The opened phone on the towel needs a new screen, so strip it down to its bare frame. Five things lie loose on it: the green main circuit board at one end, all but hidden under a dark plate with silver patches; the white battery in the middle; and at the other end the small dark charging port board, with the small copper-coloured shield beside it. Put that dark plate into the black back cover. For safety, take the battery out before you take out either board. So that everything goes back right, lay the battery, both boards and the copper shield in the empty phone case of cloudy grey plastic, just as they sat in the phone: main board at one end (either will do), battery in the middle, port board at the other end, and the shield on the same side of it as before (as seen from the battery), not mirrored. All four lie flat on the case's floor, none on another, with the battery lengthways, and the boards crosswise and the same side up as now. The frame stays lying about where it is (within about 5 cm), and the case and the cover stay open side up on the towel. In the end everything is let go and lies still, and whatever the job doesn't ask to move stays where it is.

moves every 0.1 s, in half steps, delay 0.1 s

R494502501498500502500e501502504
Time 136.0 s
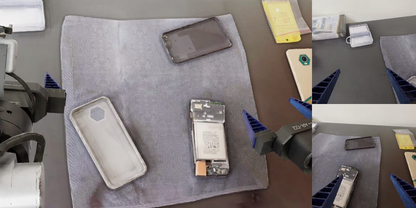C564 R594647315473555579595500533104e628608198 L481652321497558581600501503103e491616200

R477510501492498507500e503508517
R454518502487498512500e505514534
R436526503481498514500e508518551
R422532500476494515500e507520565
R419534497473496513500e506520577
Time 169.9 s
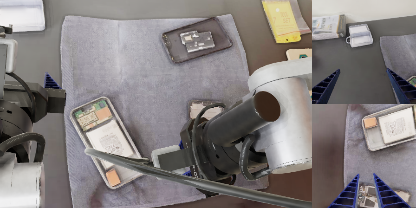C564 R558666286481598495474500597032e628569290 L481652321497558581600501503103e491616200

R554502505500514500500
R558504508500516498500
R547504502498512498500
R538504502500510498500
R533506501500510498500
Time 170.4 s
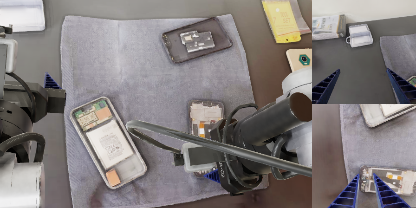C564 R570667288481598498486500599032e638568286 L481652321497558581600501503103e491616200

R525506499500508498500
R518504502500508500500
R516504499
R514504501500504500500
R512504501500504498500
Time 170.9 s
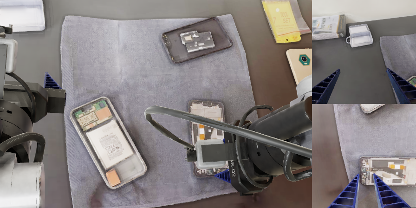C564 R575668289482598499491500600032e642568285 L481652321497558581600501503103e491616200

R512502501500506498500
R514502501
R511502498
R504500499
hold
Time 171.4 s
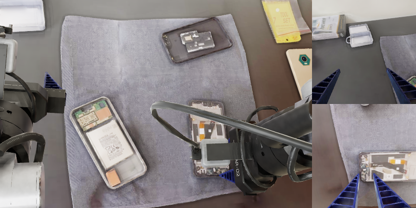C564 R577669289483599499494500600032e643568284 L481652321497558581600501503103e491616200

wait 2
R502510498
R502520498498502500500
R502520498
R500512500
R500506500500500500480
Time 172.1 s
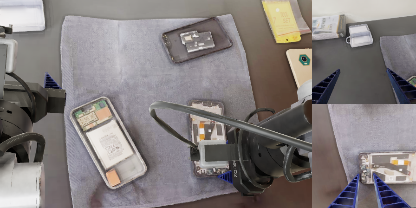C564 R578672289483599499495500600032e643569284 L481652321497558581600501503103e491616200

R500502500502500500480
R500502500500500500490
R502502498500500500493
R502502498500500500493
R502500498500500500493
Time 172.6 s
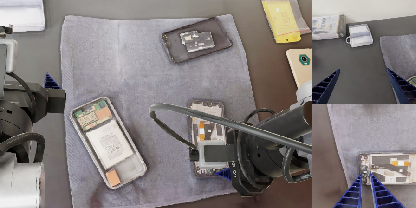C564 R577672289482598499494500600020e643569284 L481652321497558581600501503103e491616200

R502484498
R502470498
R477468501500492500490
R455472501500482500490
R436484501502480502490
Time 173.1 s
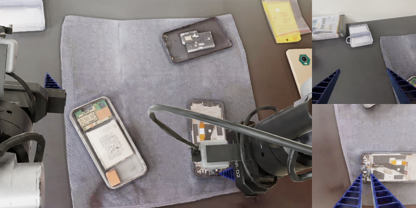C564 R574667288483599497488501599020e640568285 L481652321497558581600501503103e491616200

R430494503502482500490
R436498501500482500490
R436498503502482500490
R432500502502484500490
R434498500500484500490
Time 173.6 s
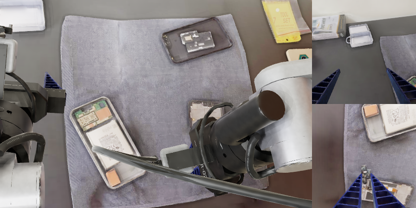C564 R558666287483598495472500596020e627570290 L481652321497558581600501503103e491616200

R438500503500484500490
R440502503502486500490e445518500
R449502501502488500490e451516498
R459502499500490500490
R469504502500492500490
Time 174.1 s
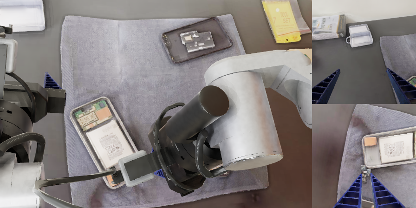C564 R542667286484598493458500591020e612574291 L481652321497558581600501503103e491616200

R472506504500492500490
R477506503500492500490
R481504502
R485502501500496500490
R488502499500494500490
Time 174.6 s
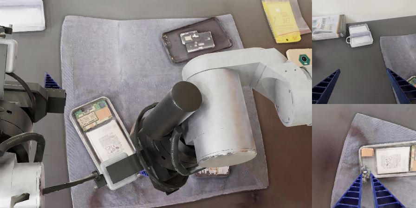C564 R537668286485598491452500588020e606575290 L481652321497558581600501503103e491616200

R487504501
R488504499500496500490
R490504500
R494502501
hold
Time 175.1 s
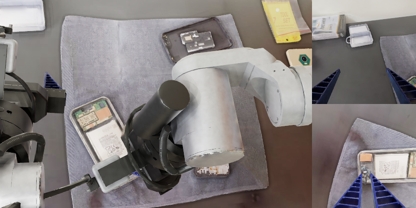C564 R535669286485598491450500586020e603575290 L481652321497558581600501503103e491616200

hold
hold
R500504500
R500506500500498500490
R500508500
R500510498
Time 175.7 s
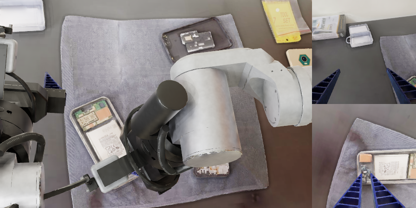C564 R534670286485598491449500586020e603575290 L481652321497558581600501503103e491616200

R500506498500500500514
R500502500500500500510
R500502500500500500505
hold
hold
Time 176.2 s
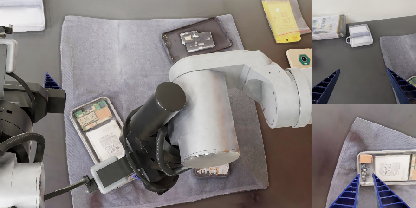C564 R534671286485598491449500586029e603575290 L481652321497558581600501503103e491616200

hold
R500482500
R500464500
R497444503502500500520
R498434502500500500520
R496438501500500502530
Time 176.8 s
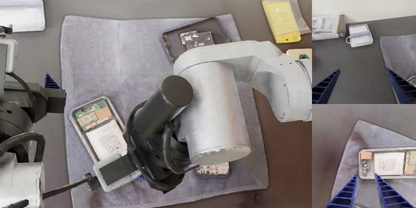C564 R535661286486599491449501586048e604572291 L481652321497558581600501503103e491616200

R495446503502500502521
R498468500500500500510
R498488502
hold
hold
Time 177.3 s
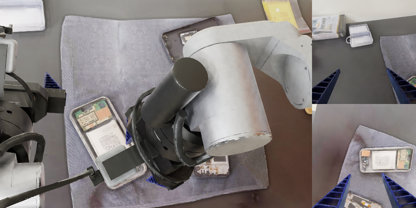C564 R535655286485599491449500586068e604567293 L481652321497558581600501503103e491616200

hold
hold
hold
hold
hold
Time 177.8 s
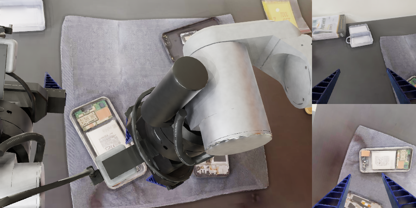C564 R534655286485598491449500586068e604567293 L481652321497558581600501503103e491616200

hold
hold
hold
hold
hold
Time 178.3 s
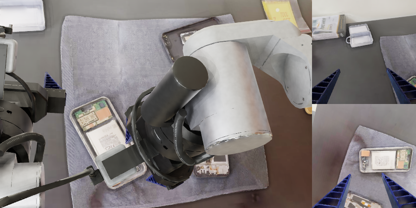C564 R534655286485598491449500586068e604567293 L481652321497558581600501503103e491616200

done
